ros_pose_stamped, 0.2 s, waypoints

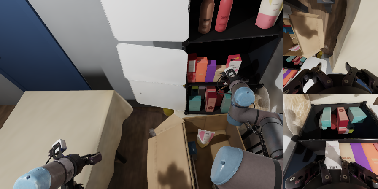R 839 -420 414, 85 -17 -50, 20 98 0, 51. L 377 316 590, 51 1 -86, -3 100 -1, 88. Camera 160 -42 1254, 59 15 -79, -1 -98 -20
right_pose: {position: {x: 0.8386, y: -0.4198, z: 0.4139}, orientation: {x: 0.087, y: 0.861, z: -0.051, w: 0.498}}
right_gripper: {position: 0.0513}
left_pose: {position: {x: 0.3773, y: 0.3163, z: 0.5896}, orientation: {x: -0.018, y: 0.964, z: -0.001, w: 0.264}}
left_gripper: {position: 0.0876}

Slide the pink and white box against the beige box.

right_pose: {position: {x: 0.8390, y: -0.4191, z: 0.4138}, orientation: {x: 0.087, y: 0.861, z: -0.051, w: 0.498}}
right_gripper: {position: 0.0394}
